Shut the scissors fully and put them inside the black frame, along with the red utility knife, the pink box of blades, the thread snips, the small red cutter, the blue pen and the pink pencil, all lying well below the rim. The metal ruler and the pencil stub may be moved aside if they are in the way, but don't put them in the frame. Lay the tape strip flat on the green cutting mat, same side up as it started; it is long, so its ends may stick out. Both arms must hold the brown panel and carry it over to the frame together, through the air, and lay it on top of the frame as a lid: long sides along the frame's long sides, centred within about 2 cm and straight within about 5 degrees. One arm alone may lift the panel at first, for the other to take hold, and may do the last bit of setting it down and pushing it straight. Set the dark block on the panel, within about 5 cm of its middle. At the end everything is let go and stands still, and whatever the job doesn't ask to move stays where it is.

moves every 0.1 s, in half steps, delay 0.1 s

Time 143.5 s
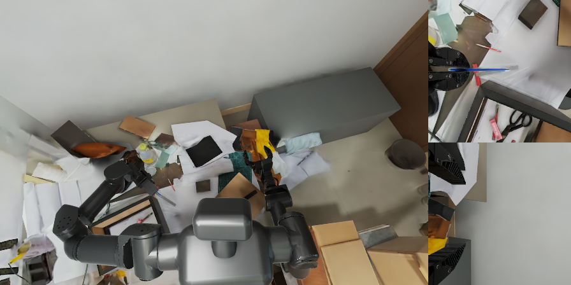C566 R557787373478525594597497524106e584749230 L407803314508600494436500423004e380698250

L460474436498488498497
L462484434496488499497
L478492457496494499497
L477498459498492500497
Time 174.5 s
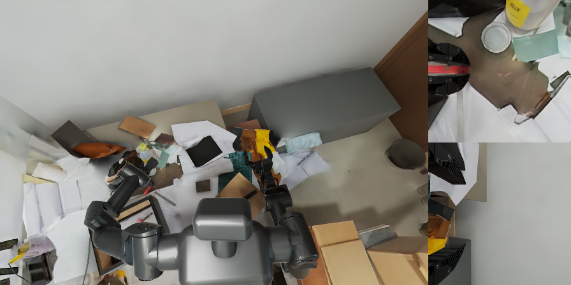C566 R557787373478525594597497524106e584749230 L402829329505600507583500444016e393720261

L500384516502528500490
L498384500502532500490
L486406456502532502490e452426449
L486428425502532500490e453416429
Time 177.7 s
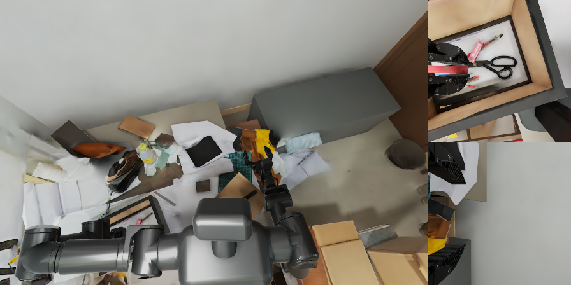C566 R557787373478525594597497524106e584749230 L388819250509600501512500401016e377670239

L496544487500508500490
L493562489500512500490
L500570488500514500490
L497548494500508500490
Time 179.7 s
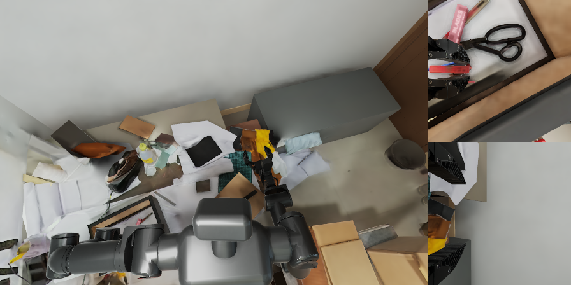C566 R557787373478525594597497524106e584749230 L387844244509600500496500400029e379695235

hold
hold
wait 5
R489518494492496497500 L500470500500494500500
R477534489485492492500 L500440500500486500500
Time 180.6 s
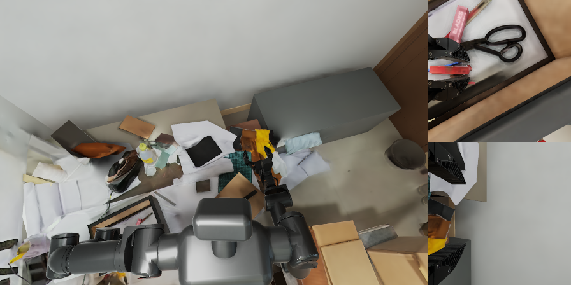C566 R556789372478527594597497524106e585749230 L387842245509600500498500400029e378692236

R470538486483488490500e540492518 L498426500500484500500
R477520493491492493500e542492518 L502452498500490500500
R477524491489492492500 L503452496498490500500
R469534488485490492500 L503438496498486500500
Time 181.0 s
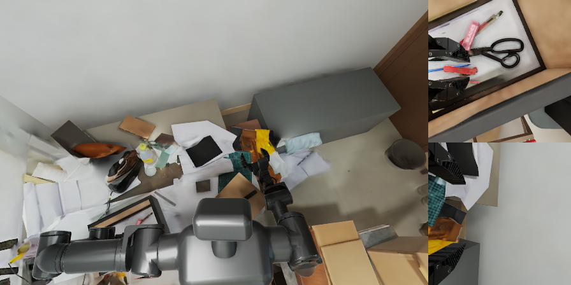C566 R552795370474538589595494530106e589748233 L387830245509600501507500400029e377680237

R469538488483488492500 L498424500500484500500
R479522493489492494500 L502450500500490500500
R481520491489492494500e518496519 L502452500500490500500
R474530486487490492500e519496523 L504438501500484500500
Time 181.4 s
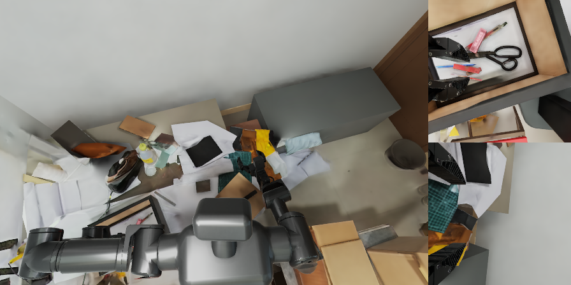C566 R547802367471548583593493537106e591748236 L387818245508600501516500401029e378668239

R470536484485488490500 L498424502500482500500
R477524489489492492500 L502450502500488498500
R474528482485490492491 L507456509502482500500
R466540471479486489491 L514448516502470500500
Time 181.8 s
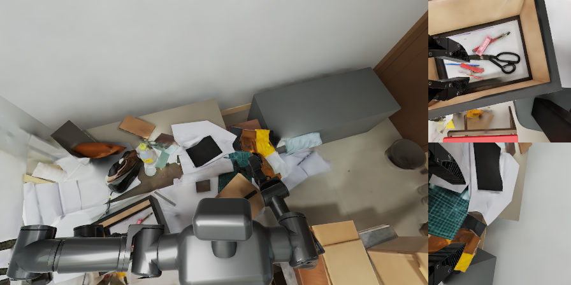C566 R542809364469559575590492544105e593748240 L387807245508600502529500404029e380658240

R470528480485490492493 L508458513500478500500e513458510
R471524478485490490487 L510470515500478500500e511470510
R464534465478486487490 L515470520500470500500
R467524473485488492492 L512476518502478500500
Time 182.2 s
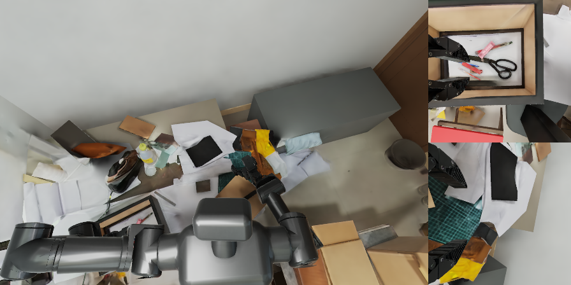C566 R536817357468572562585492552092e592749245 L390799248507600503548499412029e382651241

R469520474485488492484 L511482522502480500506
R467534459478486487487 L515480522500470500506
R472522472485490490490 L513484520502478500505
R468518471485490492483 L513486522502480500500
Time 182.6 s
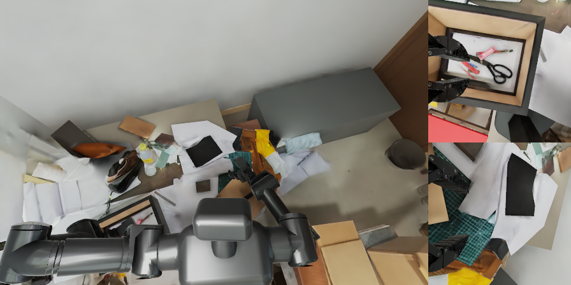C566 R530822351469580551580493559078e591750251 L392796251506600505561500421035e384647240

R466530455479486489486 L515484524500472500500
R466520467485488492489 L511486524502478500500
R468522465483490492482 L511486524502478500505
R466532455477488489485 L513484522500470500505
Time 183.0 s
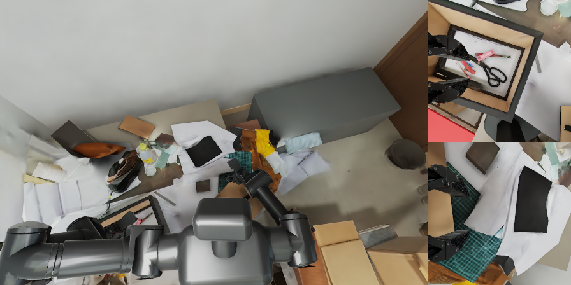C566 R525827342472588537575496566062e587750257 L394793254505600505575500434036e385645238

R466522465483488492488 L513486524502480500500
R475532478489492494487 L511488522502482500500
R483546479491494495490 L511488520502478500500
R483550477491494495493 L511488522502480500500
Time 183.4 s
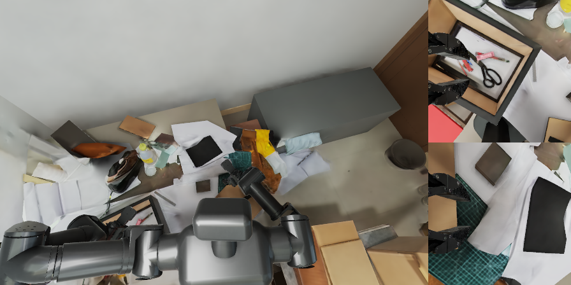C566 R520834336474593526571499571045e583751263 L397791258504600507585500448040e385644237

R488534486494494497500 L508490515502486500500
R493514495e502496516 L509488519502482500500
L511486520500476500500
R504500503 L511486524502478500500
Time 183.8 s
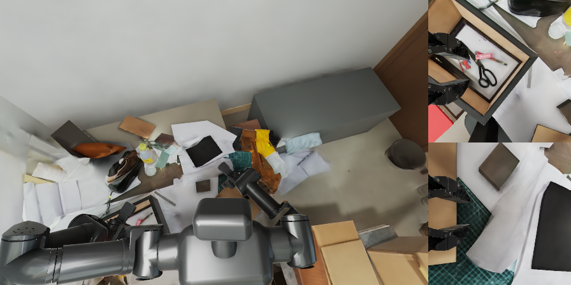C566 R518838334475594523569501572043e582750265 L399789260503600507592500461040e386643236

L506492515502488500500
L505494511500492500507
L505494511500490500507
L506492515502490500505
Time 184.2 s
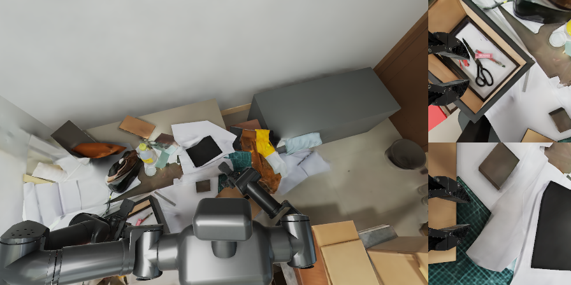C566 R518839334475594523569500573043e582750265 L401787262503600508595500469044e386643236

L506492513502490500500
Re506496513 L505494511502490500500
Re508494513 L505494511500490500500
R503500505 L505494511500490500500
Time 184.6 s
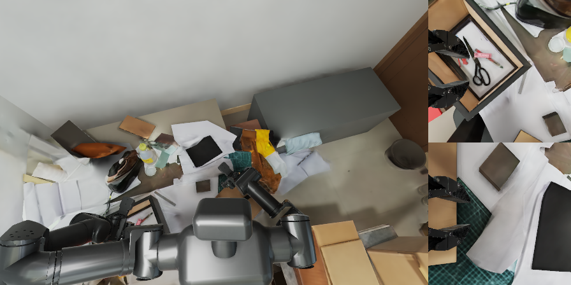C566 R519839334475594523569500573043e583750266 L402786264502600508597500476046e386642235

L503496510
L501498504
hold
hold
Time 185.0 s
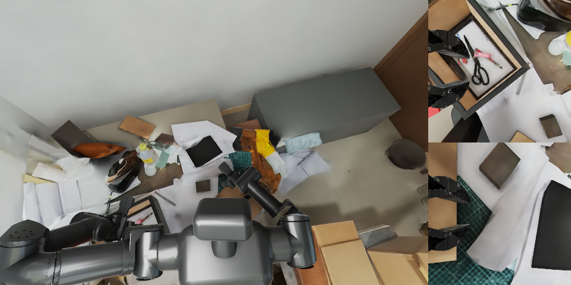C566 R519839334475594523569500573043e583750266 L402786265502600508598500478046e386642235

hold
hold
hold
hold
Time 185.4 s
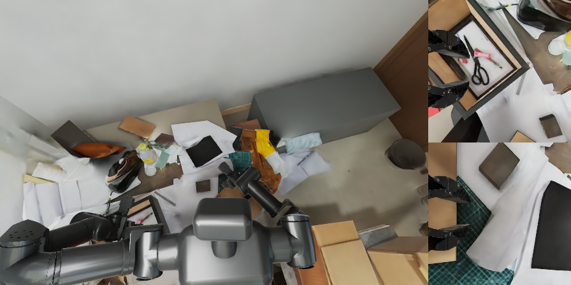C566 R519839334475594523569500573043e583750266 L402786265502600508598500478046e386642235

hold
R500506500
R500512500
R500512500
R498512500
R496512499
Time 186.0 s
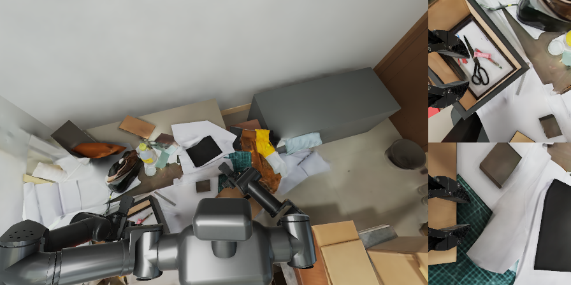C566 R519841335475594523569500572043e583750267 L402786265502600508598500479046e386642235

R496512499
R498512500
R496512499
R496512499
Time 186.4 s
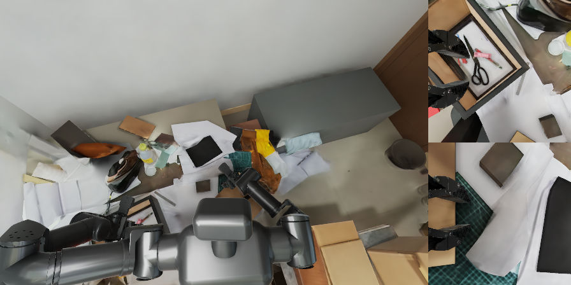C566 R519844335475594523569500572043e583750267 L402786265502600508598500478046e386642235

R496508499
R498506500
R496506499e503496510
R496506499e502496512
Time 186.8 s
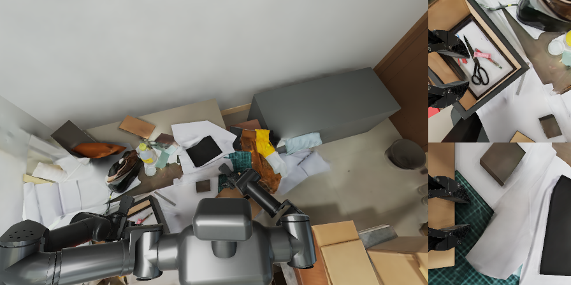C566 R518845334475594523569501572043e582750267 L402786265502600508598500478046e386642235

R502506502
R502510498
R500500500
R500500500500500500500
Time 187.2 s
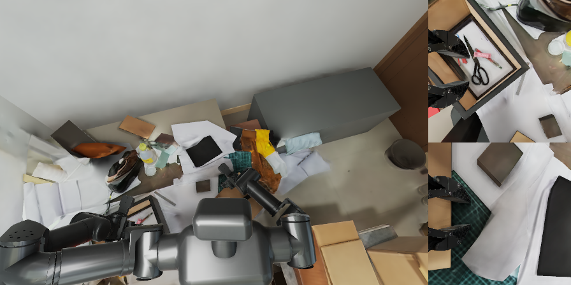C566 R518845335474594524569500573043e583749268 L402786265502600508598500478046e386642235

hold
hold
R500500498
R500498498
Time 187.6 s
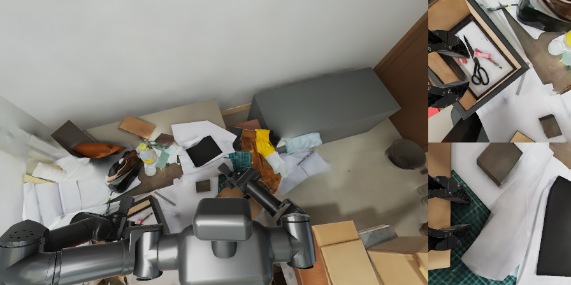C566 R518845336474594524569500573043e583749268 L402786265502600508598500478046e386642235

R507498491
R514498486
R521500481
R521500481
